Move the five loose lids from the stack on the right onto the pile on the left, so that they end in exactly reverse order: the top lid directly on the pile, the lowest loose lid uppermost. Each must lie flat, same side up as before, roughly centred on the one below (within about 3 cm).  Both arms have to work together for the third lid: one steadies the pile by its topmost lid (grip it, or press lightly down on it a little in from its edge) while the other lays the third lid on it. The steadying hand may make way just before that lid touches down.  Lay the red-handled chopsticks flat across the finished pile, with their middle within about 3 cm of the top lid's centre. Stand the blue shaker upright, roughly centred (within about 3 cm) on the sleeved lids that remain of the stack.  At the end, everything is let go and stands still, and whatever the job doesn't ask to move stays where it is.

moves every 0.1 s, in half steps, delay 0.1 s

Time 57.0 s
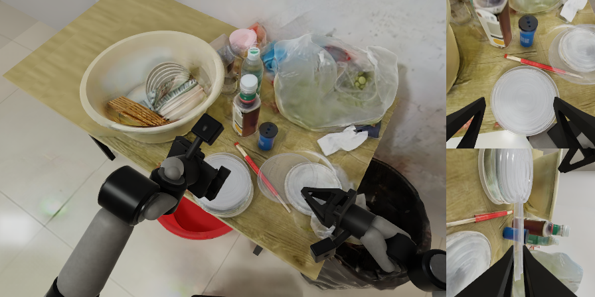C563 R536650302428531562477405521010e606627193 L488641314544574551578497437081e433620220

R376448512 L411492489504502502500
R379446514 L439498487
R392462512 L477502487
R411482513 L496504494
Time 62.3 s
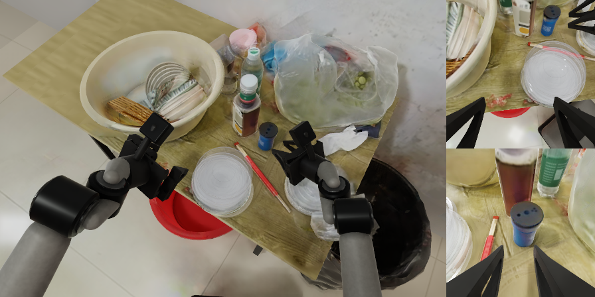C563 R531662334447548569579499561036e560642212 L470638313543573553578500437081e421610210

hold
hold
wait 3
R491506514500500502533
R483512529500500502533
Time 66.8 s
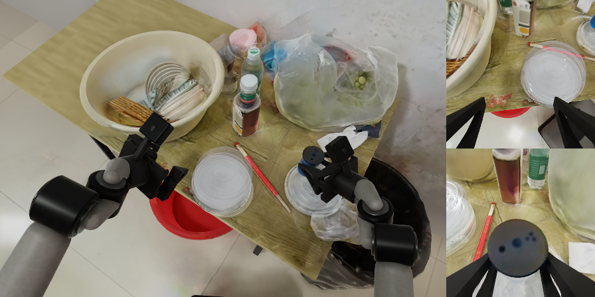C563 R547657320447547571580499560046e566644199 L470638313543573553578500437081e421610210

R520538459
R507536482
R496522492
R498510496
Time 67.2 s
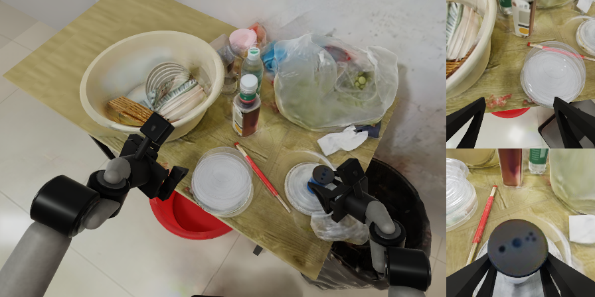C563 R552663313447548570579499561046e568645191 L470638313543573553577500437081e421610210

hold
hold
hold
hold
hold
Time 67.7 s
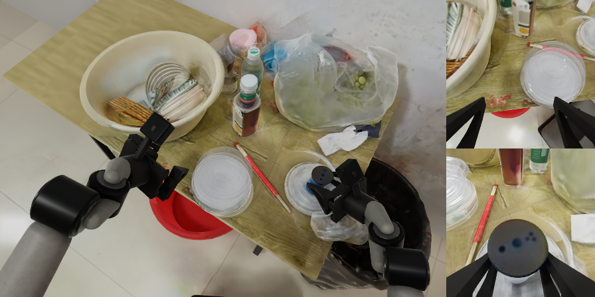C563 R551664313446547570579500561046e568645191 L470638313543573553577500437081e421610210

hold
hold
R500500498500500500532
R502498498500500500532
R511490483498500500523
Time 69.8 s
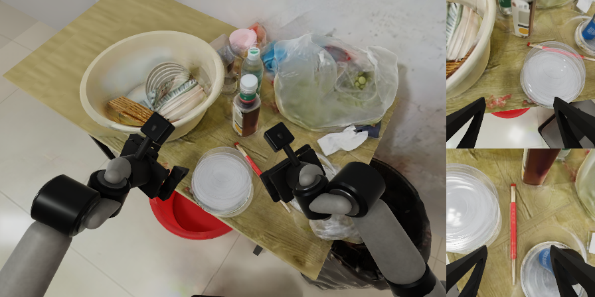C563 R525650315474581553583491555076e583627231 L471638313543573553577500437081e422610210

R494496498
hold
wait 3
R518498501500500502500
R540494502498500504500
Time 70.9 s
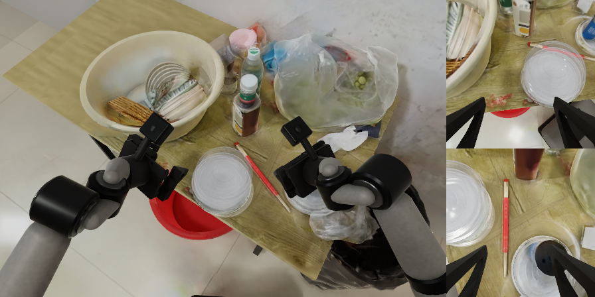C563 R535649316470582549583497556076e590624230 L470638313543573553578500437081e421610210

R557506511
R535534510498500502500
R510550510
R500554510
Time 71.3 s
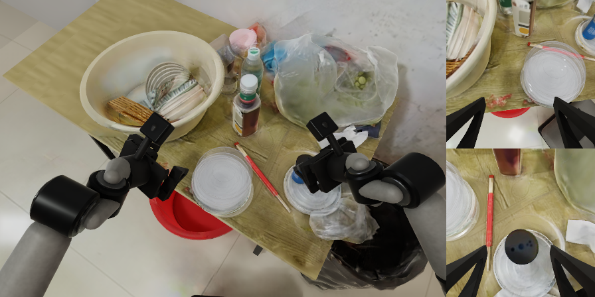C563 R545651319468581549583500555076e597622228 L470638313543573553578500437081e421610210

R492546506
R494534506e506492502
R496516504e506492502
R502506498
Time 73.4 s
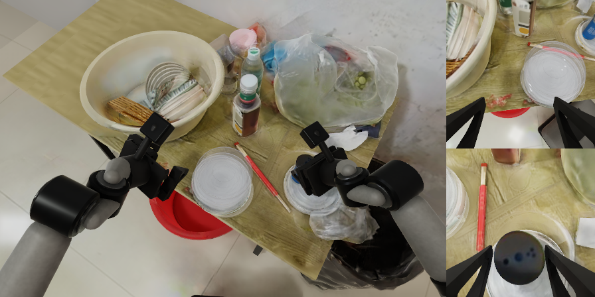C563 R544661320468582548583500555055e598621227 L470638313543573553578500437081e421610210

R498502502500500500492
R498502502500500500492
R498502500500500500492
R502490498
R508480494
R523482483
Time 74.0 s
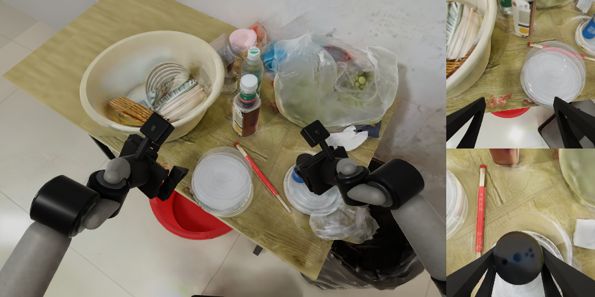C563 R545660320468581549583500555047e599620227 L470638313543573553578500437081e421610210

R539492472
R540510466
R530520467
R515518479
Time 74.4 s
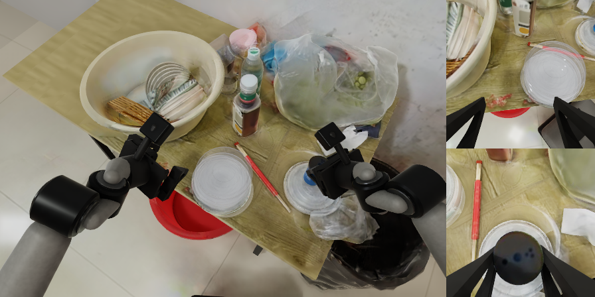C563 R551658317469581550583498555047e603619223 L470638313543573553578500437081e421610210

R508518492
R500512496e508490498
R500508496e506490502
R502508492
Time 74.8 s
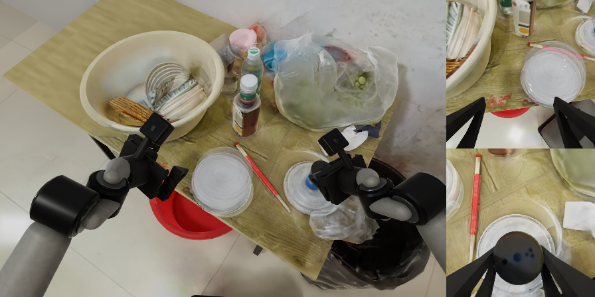C563 R552660315468581549583499555047e605619221 L470638313543573553578500437081e421610210

hold
hold
hold
hold
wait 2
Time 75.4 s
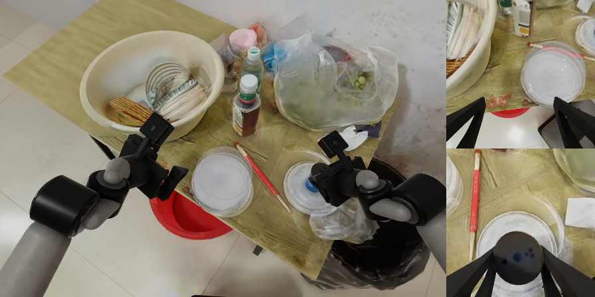C563 R553661314468581549583500555047e605619221 L470638313543573553578500437081e421610210

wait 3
R498498500500500500524
R500496500500500500524
R500478500498500500516
R500462500
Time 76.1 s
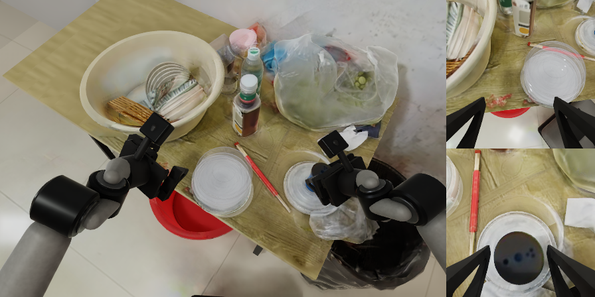C563 R553661314468582548583500555069e605618221 L470638313543573553578500437081e421610210

R500432504
R496412508
R461430512506500504500
R429456515508500506500e453518530
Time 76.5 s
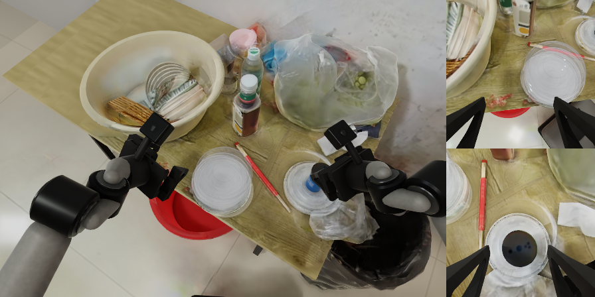C563 R553649315469582548584499555069e604618224 L470638313543573553578500437081e421610210

R402482511506498508500e439528529
R400498511504498506500
R409500517508500506500
R407496517508500506500
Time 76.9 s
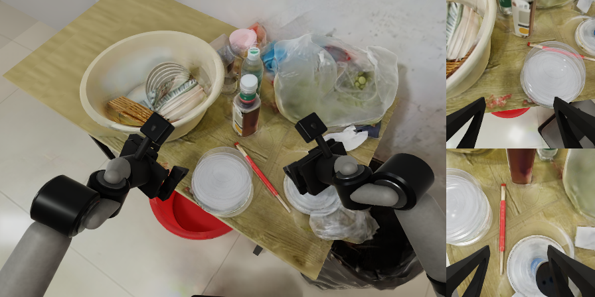C563 R535647316466579551583500556069e593623229 L471638313543573553577500437081e421610210

R433510513506502504500e438528505
R454526510e454526494
R478524501
R490516494
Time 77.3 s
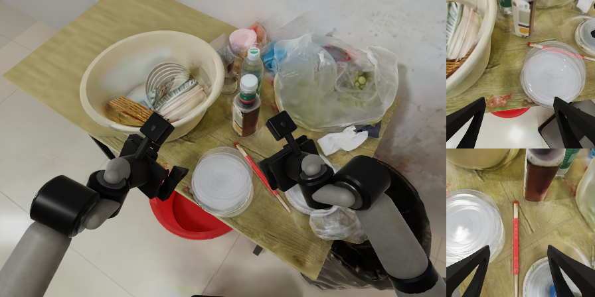C563 R523648319465576555583498555069e584627231 L470638313543573553578500437081e421610210

hold
hold
hold
hold
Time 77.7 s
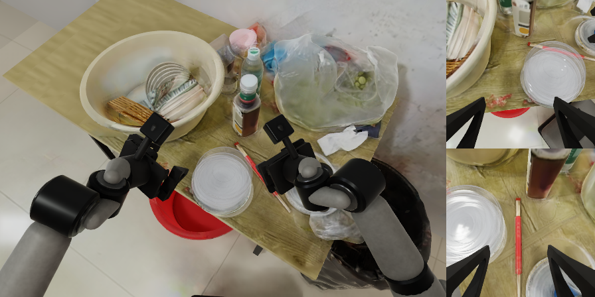C563 R523650319465576555583498555069e583627231 L470638313543573553578500437081e421610210

hold
hold
R502526496496500500460
R504550494494500498460
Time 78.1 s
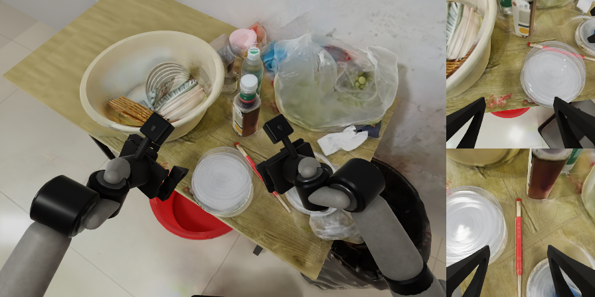C563 R522650319464576555583499555062e583628230 L470638313543573553578500437081e421610210

R507574488492500494473
R509584482490500492494e497514478
R511582485492500494500e491516476
R505578488492500496500
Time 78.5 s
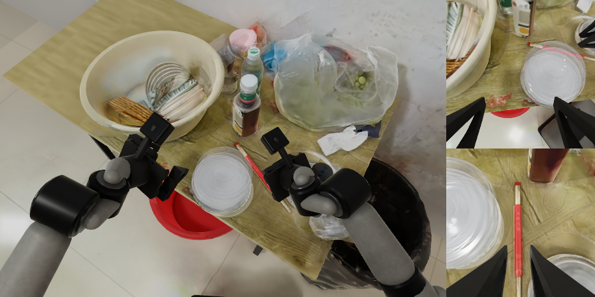C563 R524664317467580551583499555027e583629228 L470638313543573553578500437081e421610210

R498556492
R498542496
R498524500
R500520496
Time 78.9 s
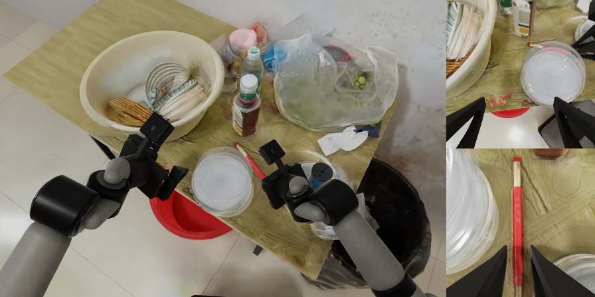C563 R524675317468581549583500555027e582631226 L470638313543573553578500437081e421610210

R500512498e490508490
R500510498e489508488
R498504496
R500502496
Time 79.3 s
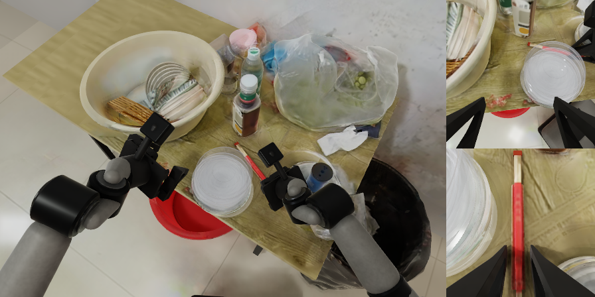C563 R524677317468581549583499556028e581632225 L471638313543573553577500437081e421610210

R500502496
R502502496
R502502496
R502502496
hold
R500502498500500500473
R500502498500500500473
R498502498500500500487
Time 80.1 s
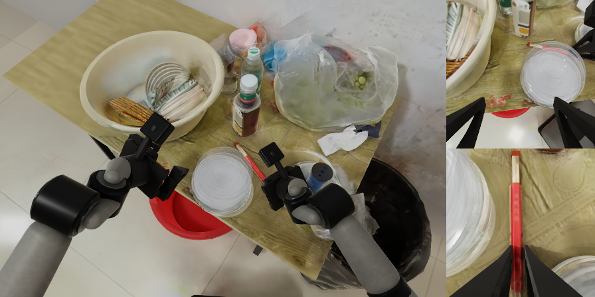C563 R525677317468581550584499555010e581632224 L471638313543573553577500437081e421610210

R498502496498500500495
R494498494498500500495
R492494492498500500495
R495482488
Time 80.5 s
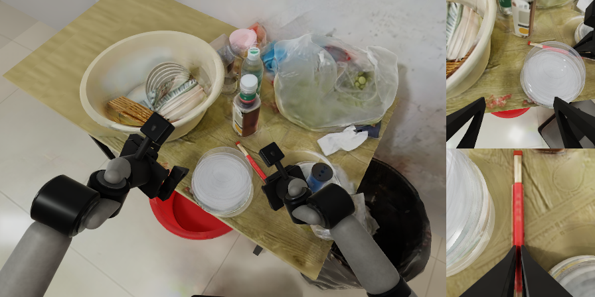C563 R524677317468581550584499555006e581632224 L471638313543573553577500437081e422610210

R499474486
R505458488
R512450491
R512434497
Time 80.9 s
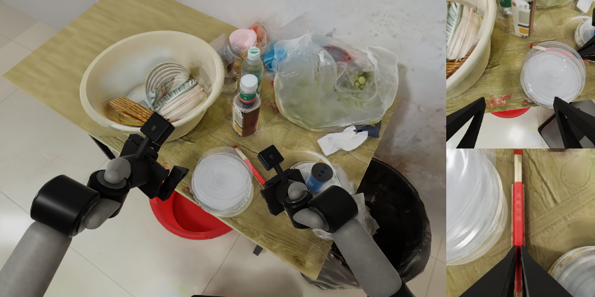C563 R523673312467582547583501556006e581633223 L471638313543573553577500437081e422610210

R512422503
R502398510506498500495
R493382514506494500495
R463396522510474501495
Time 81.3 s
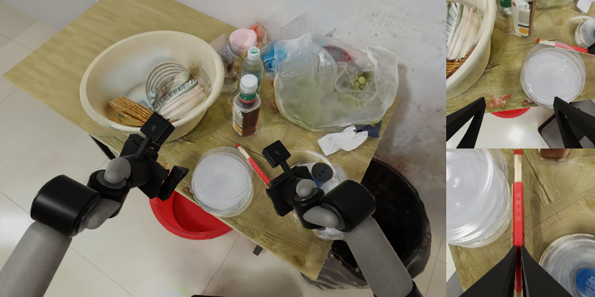C563 R525661309467583544582502557006e582631225 L471638313543573553577500437081e422610210

R439428523508456502495
R437466515506448498495
R449480517506452496495
R449486517506454496495
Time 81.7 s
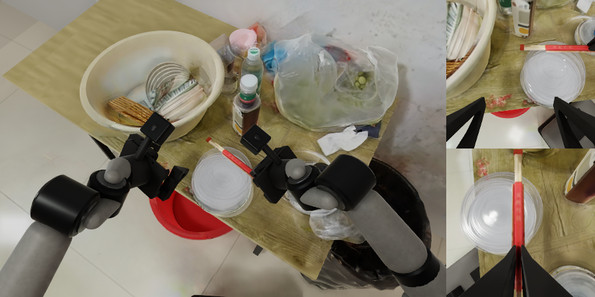C563 R512651311453581534562503579006e587619237 L471638313543573553577500437081e422610210

R449488519506456496495
R469502520508470498495
R487514519508486498495
R495520510504494498495
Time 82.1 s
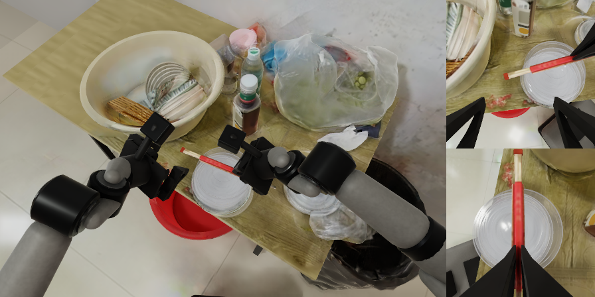C563 R503652313446581523540501592006e589606246 L471638313543573553577500437081e422610210

R498522504
R494500508
R492494506
R494492504
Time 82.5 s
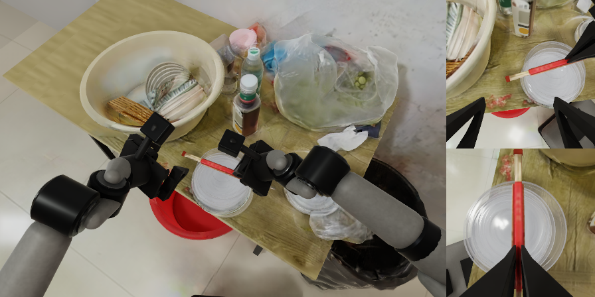C563 R503656313447582522539501592006e589606246 L471638313543573553577500437081e422610210

R494492504
R496492504
R496492504
R496492504
R498492504
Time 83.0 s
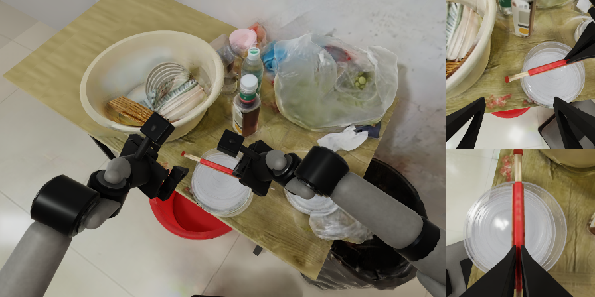C563 R503656313446582522538500592006e589607246 L471638313543573553577500437081e422610210

R498494502
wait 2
R500496500500500500540
R500494500500500500540
R500472500500500500540
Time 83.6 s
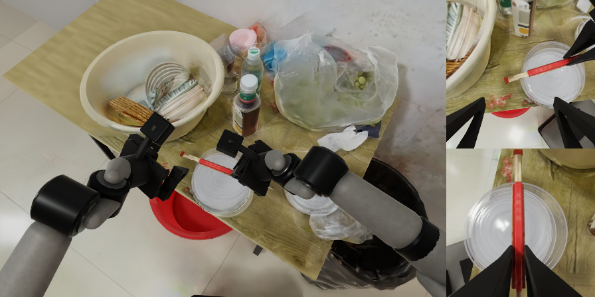C563 R502656313446581522538500592025e589606246 L471638313543573553577500437081e422610210

R502448500500500500526
R508414500502500502512
R520396501
R526412497
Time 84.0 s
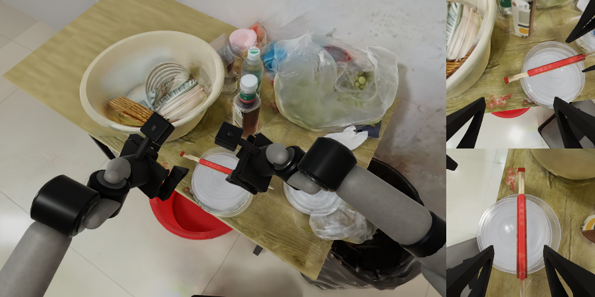C563 R502645312446581522538500593059e589604247 L471638313543573553577500437081e422610210

R524436495
R516468495
R510486500
R506496500
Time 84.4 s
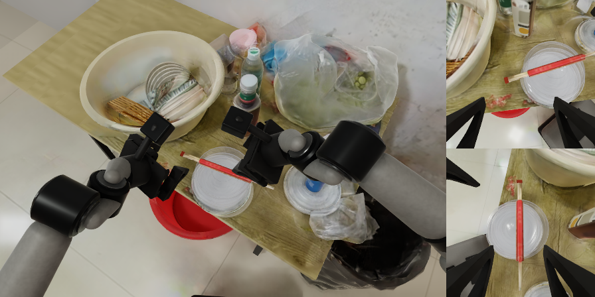C563 R505635312446581523538499593059e592599248 L471638313543573553577500437081e422610210

R506496500
R504496500
R504496502
R502494500
R502496500
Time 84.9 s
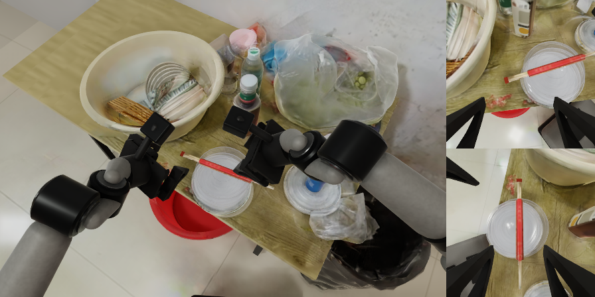C563 R506635312446581522538500592059e592599248 L471638313543573553577500437081e422610210

hold
hold
hold
hold
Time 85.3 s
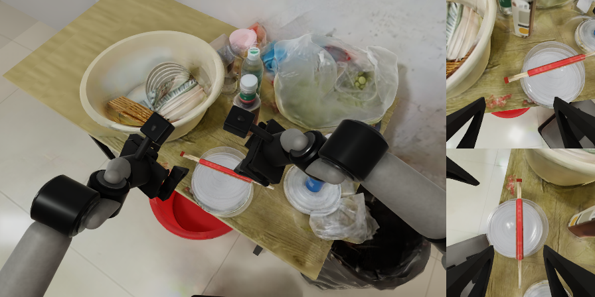C563 R506635312446581523538500592059e593599248 L471638313543573553577500437081e422610210

hold
hold
hold
hold
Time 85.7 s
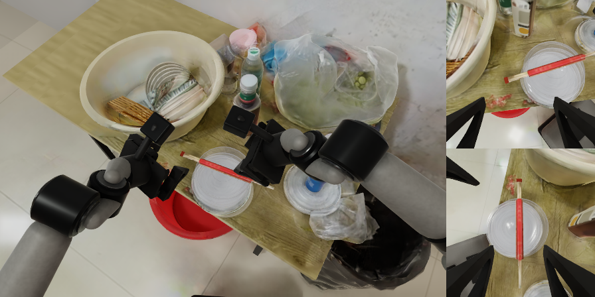C563 R506635312446581523538500592059e593599248 L471638313543573553577500437081e422610210

hold
hold
hold
hold
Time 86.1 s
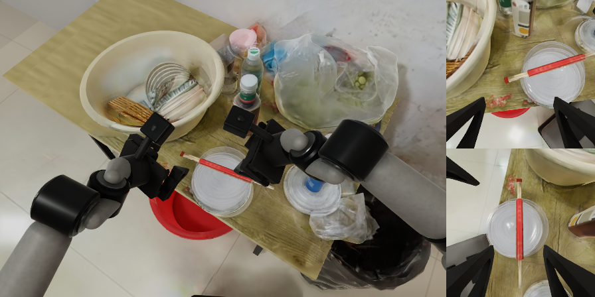C563 R506635312446581523538500592059e593599248 L471638313543573553577500437081e422610210

done
